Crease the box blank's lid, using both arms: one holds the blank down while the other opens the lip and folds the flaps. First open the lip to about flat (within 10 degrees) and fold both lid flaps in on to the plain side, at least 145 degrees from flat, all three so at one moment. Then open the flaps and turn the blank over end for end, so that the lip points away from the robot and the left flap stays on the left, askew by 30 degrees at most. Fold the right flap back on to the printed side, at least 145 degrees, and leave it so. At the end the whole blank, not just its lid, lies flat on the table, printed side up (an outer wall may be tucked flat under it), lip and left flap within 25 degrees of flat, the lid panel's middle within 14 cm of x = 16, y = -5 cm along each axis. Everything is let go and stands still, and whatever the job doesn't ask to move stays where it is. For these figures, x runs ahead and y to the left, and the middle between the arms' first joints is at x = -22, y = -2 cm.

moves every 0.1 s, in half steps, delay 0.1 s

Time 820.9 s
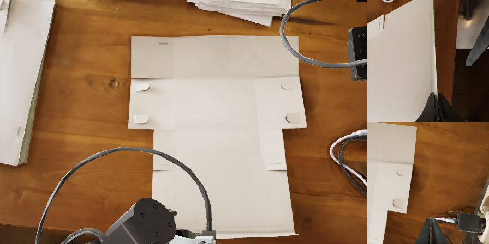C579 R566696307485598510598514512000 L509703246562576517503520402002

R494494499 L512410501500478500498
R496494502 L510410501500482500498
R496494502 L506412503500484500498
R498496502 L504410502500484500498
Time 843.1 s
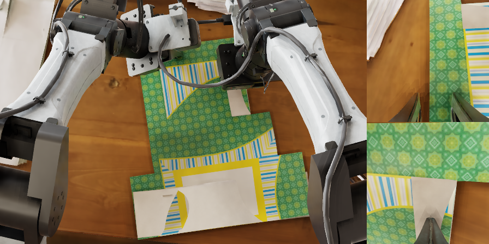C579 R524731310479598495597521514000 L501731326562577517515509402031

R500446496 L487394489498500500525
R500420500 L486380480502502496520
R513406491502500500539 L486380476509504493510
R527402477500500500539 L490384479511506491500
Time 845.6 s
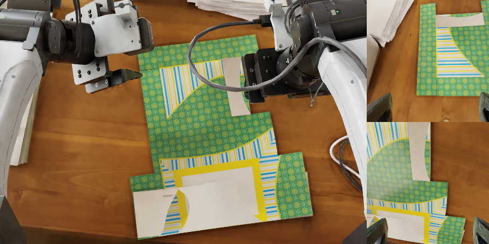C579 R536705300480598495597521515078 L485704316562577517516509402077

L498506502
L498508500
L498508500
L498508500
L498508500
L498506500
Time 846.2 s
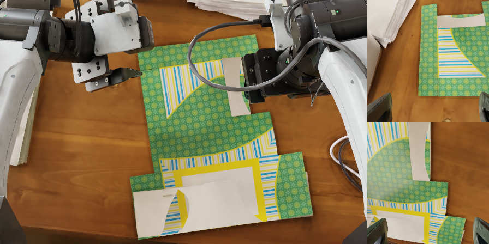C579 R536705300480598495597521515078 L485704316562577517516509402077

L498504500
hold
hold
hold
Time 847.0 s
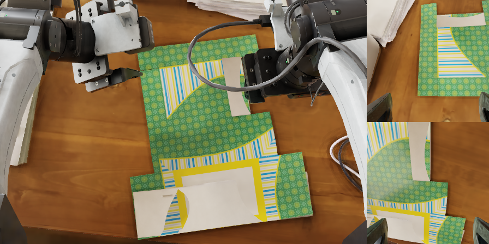C579 R536705300480598495597521515078 L485704316562577517516508402077

hold
hold
hold
hold
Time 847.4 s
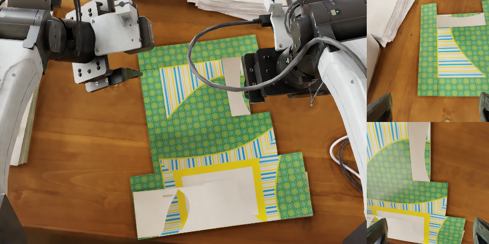C579 R536705300480598495597521515078 L485704316562577517516508402077

hold
hold
hold
hold
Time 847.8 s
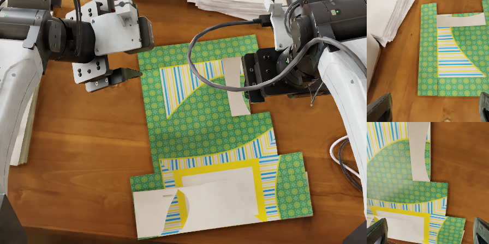C579 R536705300480598495597521515078 L485704316562577517516508402077

done
